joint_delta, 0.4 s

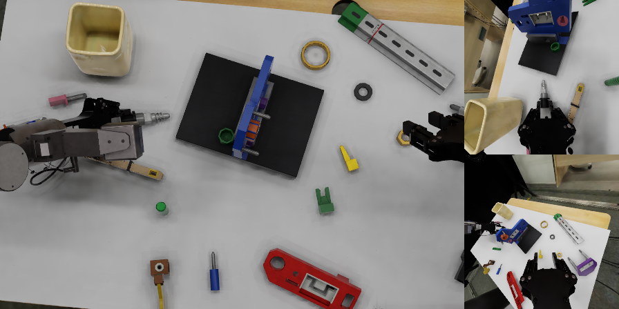R joints -8 66 -13 -109 68 38 12, 403 -233 173, 45 55 -70, 46 -82 -35, 37. L joints -6 49 41 -92 8 8 -30, 403 186 22, 42 -49 -77, -91 -19 -38, 21. Camera 149 -7 1087, 20 2 -98, 10 -99 0

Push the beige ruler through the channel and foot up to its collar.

R500500500500500500500501 L499498501502501500501479
